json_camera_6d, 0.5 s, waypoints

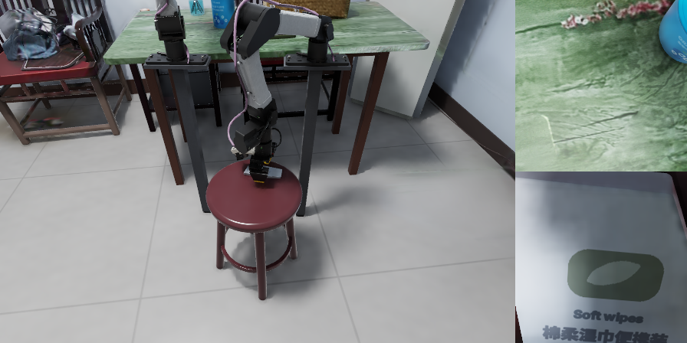R 21 -5 1061, 3 73 68, 22 -67 71, 93. L -293 -781 1029, 7 33 94, 100 3 -9, 94. Camera 427, -2 -74 -68
{"right": {"position": [0.021, -0.005, 1.061], "rotation": [-0.974, -0.132, 0.182, 0.223, -0.667, 0.711], "gripper": 0.093}, "left": {"position": [-0.293, -0.781, 1.029], "rotation": [0.062, -0.942, 0.330, 0.995, 0.034, -0.089], "gripper": 0.094}}

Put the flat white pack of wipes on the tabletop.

{"right": {"position": [0.021, -0.005, 1.061], "rotation": [-0.976, -0.126, 0.176, 0.214, -0.668, 0.713], "gripper": 0.037}, "left": {"position": [-0.293, -0.781, 1.029], "rotation": [0.062, -0.942, 0.330, 0.995, 0.034, -0.089], "gripper": 0.094}}
